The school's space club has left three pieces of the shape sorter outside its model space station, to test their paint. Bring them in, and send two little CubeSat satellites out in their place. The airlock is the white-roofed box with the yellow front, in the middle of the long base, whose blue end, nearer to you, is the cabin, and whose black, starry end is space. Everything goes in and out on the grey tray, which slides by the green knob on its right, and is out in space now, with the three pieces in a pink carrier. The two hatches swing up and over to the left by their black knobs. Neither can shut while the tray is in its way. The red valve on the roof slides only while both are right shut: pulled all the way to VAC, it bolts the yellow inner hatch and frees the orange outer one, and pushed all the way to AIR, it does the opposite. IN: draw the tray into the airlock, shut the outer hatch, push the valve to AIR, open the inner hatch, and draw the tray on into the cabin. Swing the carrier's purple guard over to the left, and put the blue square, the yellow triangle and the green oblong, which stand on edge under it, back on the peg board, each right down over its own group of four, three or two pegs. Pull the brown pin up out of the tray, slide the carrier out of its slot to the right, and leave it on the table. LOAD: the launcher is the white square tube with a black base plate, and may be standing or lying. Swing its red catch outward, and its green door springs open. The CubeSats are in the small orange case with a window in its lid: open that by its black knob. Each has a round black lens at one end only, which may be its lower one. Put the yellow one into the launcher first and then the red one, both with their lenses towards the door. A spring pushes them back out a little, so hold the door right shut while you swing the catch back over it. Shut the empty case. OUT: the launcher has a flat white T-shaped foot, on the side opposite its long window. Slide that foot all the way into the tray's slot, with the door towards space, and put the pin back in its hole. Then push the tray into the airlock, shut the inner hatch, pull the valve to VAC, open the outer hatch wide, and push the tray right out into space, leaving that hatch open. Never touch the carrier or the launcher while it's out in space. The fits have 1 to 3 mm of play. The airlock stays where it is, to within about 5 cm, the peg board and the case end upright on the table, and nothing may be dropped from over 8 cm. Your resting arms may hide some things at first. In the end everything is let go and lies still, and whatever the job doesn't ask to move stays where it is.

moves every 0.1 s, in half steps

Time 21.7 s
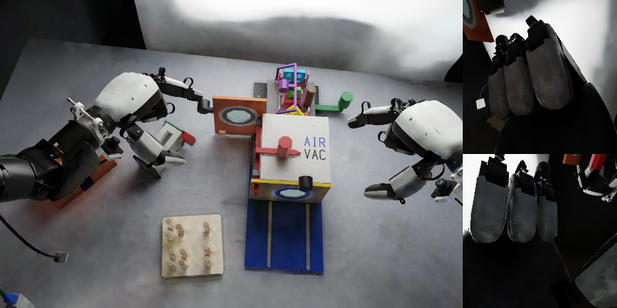C566 R557650320409541494514517403094 L481654334594530483524479595094

R506512526497508501488 L500500510496496502486
R512526552493518503488 L504498519493494503486
R517538580489528505474 L506496533489490502470
R514544595488532506480 L508494542486486503476
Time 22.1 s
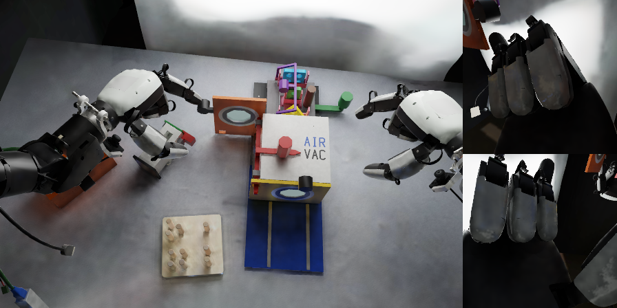C566 R561654330408539505500513401075 L481655338593533486520486597072

R510548602487532508470 L509496550485484504465
R505548601487532508480 L512494552482484505476
R503550602487532508483 L516496550482486502483
R500550602487530508492 L517494546483486500494
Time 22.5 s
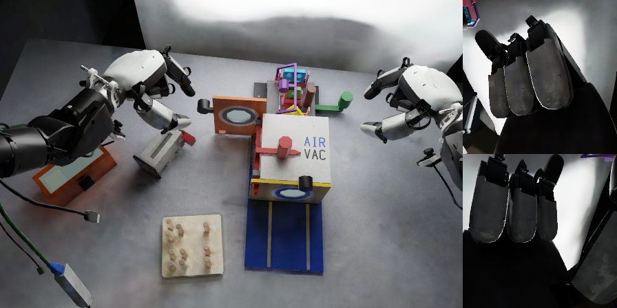C566 R566660347409536521479506402050 L482655346593536491511496599042

R493540580490522508500 L515496527490492500500
R489532558493516507500 L515494510496498495500
R487520530495508504500 L510498502
R488514511 L506498502
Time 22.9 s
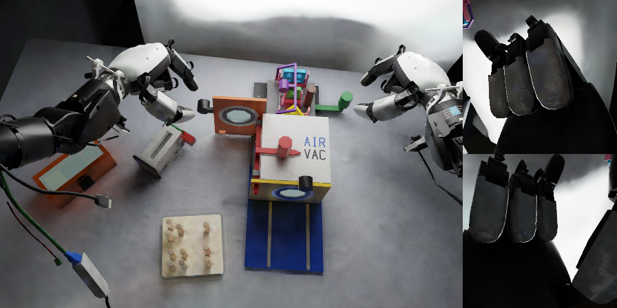C566 R566665359411534530468501405047 L483655349593536493508500600041

R492506502 L503498502
R497504501 L503498502
hold
hold
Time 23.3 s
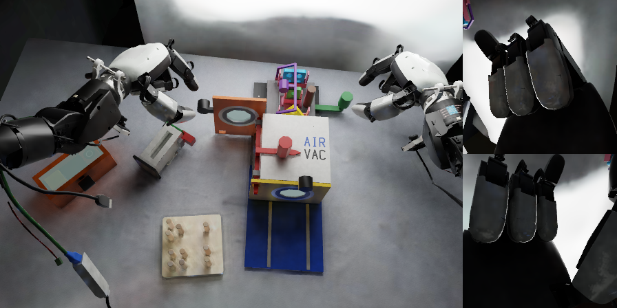C566 R566665359411534530468500405047 L483655349593536493508500600041

hold
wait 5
R483520503 L513518499
R468538507 L527536499499498502500
R460542509 L534542497
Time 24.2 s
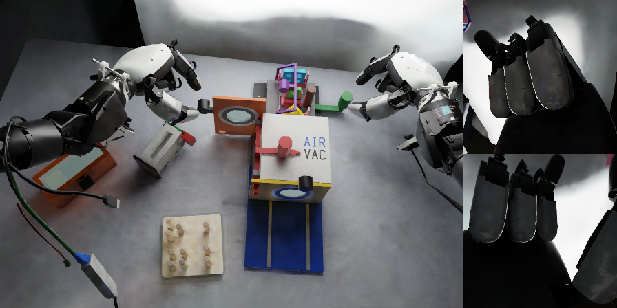C566 R565667360412534532466501406047 L484657351593536495506499600041

R459542503 L536538491
R473526501 L522522493
R486512500 L508510496
R497502501500500500460 L501504498500500500460
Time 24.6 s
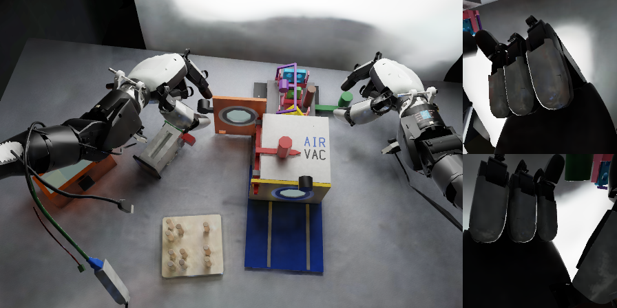C566 R559672361411534530468500405041 L489661349593535493507501600034

R503500499501500498460 L497502501500500500460
R503500499501500498468 L497502501500500500474
R503500499500500500482 L497500501500500500484
R504500501500500500482 L497500501500500500484
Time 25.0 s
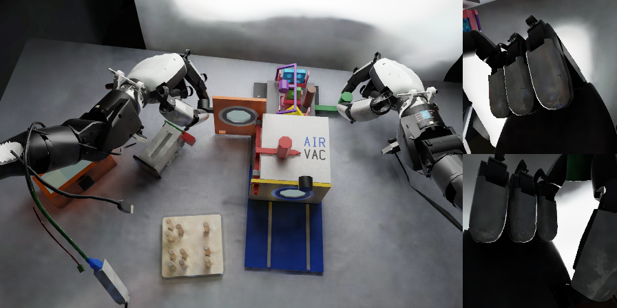C566 R559672361411534530468500405021 L489661349594535493507500600019

R503500499500500500482 L497502501500500500484
R502500472
R500498447
R502496423
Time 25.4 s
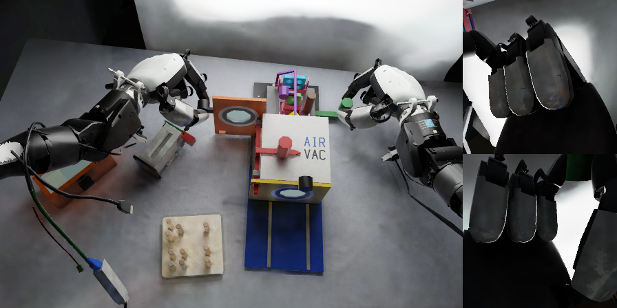C566 R559672356411534532467501406021 L489661349594535493507500600019

R502496416
R502496413
R502496413
R502496413
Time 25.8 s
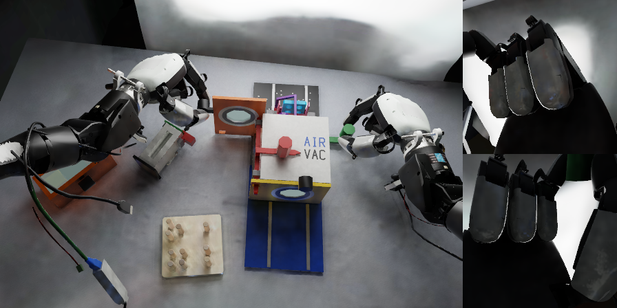C566 R558672343411534531467501406021 L489661349594534493507500600019

R502496413
R503498422 L516482499
R502498431 L531462497
R504498459 L553450493
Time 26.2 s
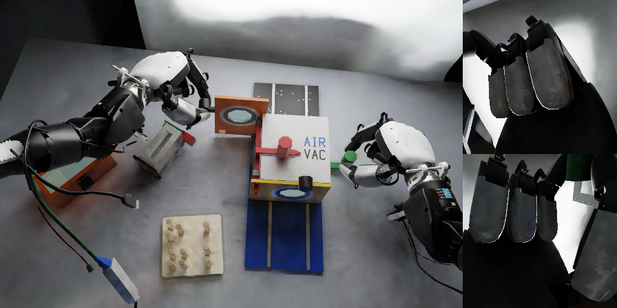C566 R557672328411534531467501405021 L490660349592540493507500600019

R505498482 L572442491498502492490
R503498495 L563450493499500487490
R504498498 L576450492500500486490
R504498501 L583454492500500490490
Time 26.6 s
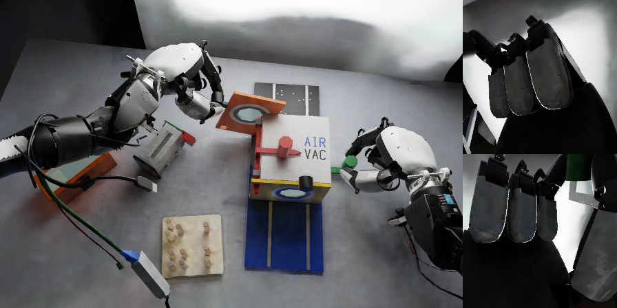C566 R557672326411534531468501405021 L496655349591541494507500600019

L601454492499500487490
L609460490497500486490
L610474489500502490490
L607486486498502492490
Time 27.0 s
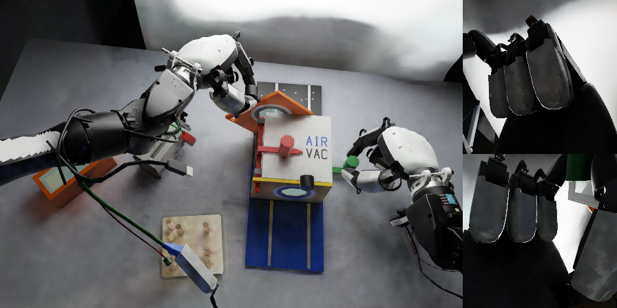C566 R557672326411534531467500405021 L512649348592538494506500600018

L600500486499502494490
L586508489
L567508491
L552512492
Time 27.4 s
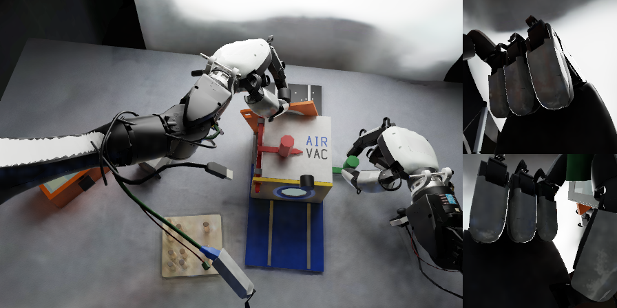C566 R557672326411534531467500405021 L525650347593536494507500600018

L543512494
L536512493
L531512494
L525510495
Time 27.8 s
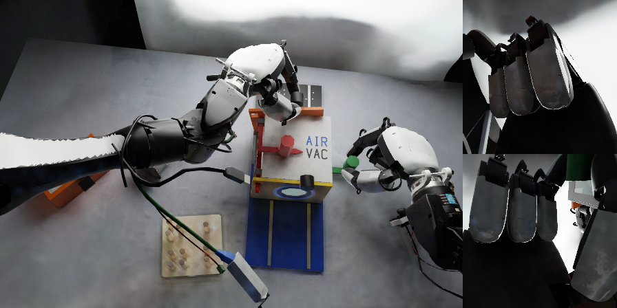C566 R557672326411534531467500405021 L530653347593536494507499600018

L518506495
L516506494
L518506495
L518508495
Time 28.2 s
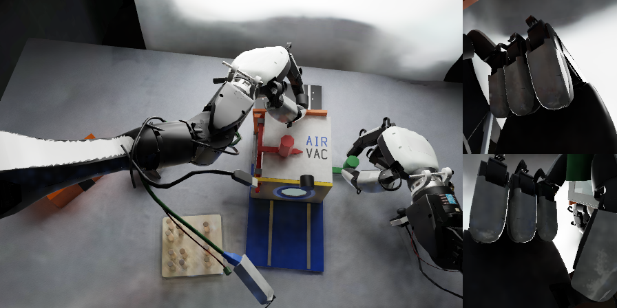C566 R557672326411534531467500405021 L532654347593536494507500600018

L518506495
L512504496
L508500496
L505500496
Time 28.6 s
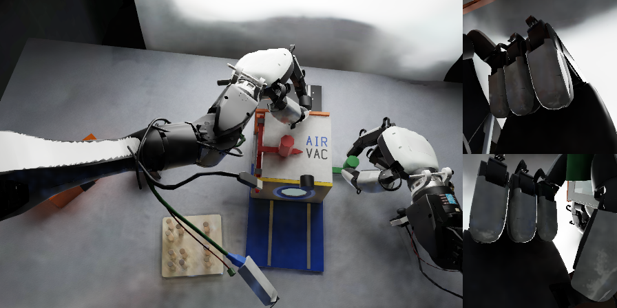C566 R557672326411534531467500405021 L534655347593536494507500600018

L505498496
L505498496
L505498496
L504498498
L504498498
L504498498
L504498498
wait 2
L501498498498500499525
L501500498498500499525
L500500500500500500521
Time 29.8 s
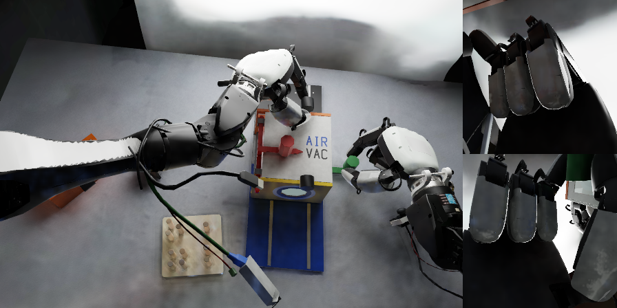C566 R557672326411534531467500405021 L534655346593535494506501600028

L499500502502502501512
L499500502502500501508
L499500502500500500506
L499500502500500500505
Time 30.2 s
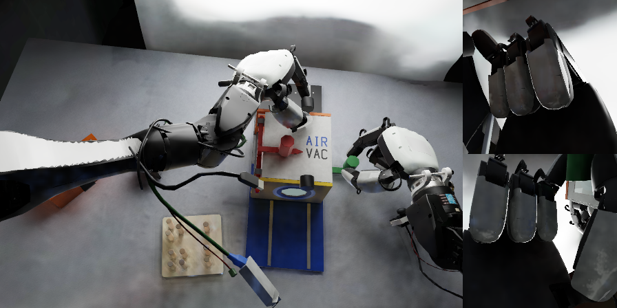C566 R557672326411534531467500405021 L534655346593535493507501600033

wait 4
L486484503
L474468502
L460446494502498497505
L448432491502496494505
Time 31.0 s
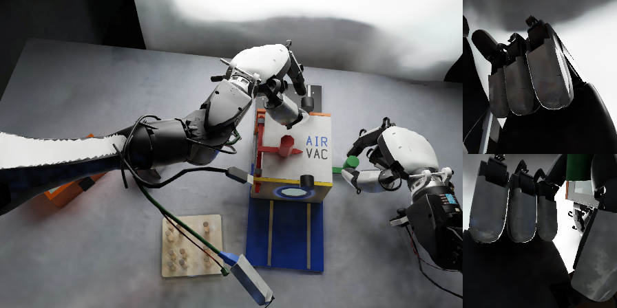C566 R557672326411534531467500405021 L531649344594534492508501600035

L442434465500496490509
L438440442500496486509
L441484423500498483510
L444526415500500483508
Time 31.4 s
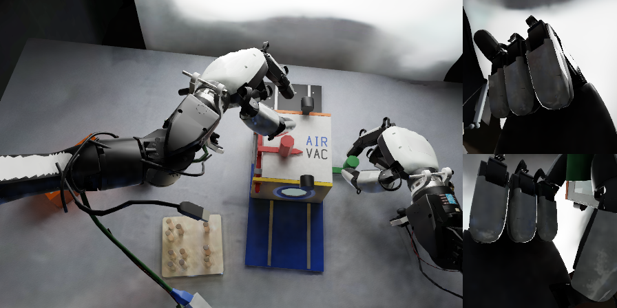C566 R557672326411534531467500405021 L523641333597521494506500600040

L453548434498500492506
L467544453499502497505
L483520479501500498505
L489510495
